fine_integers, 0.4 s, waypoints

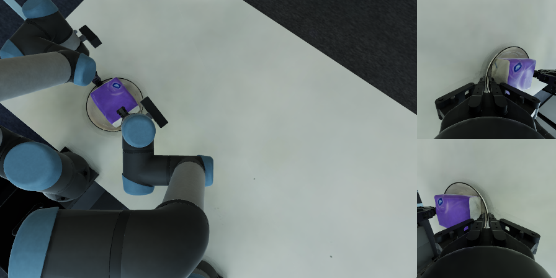R 249 195 38, 8 41 -91, -18 -89 -42, 8. L 287 373 40, -8 -41 -91, -18 -89 42, 8. Camera 159 -178 1059, 19 15 -97, 62 -78 0
24882,19536,3777,-26983,2693,-551,783,28650,37330,3971,26971,-2703,-586,751

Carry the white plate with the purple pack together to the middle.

25041,18891,11166,-26987,2695,-547,44,28799,36707,11115,26971,-2703,-586,44
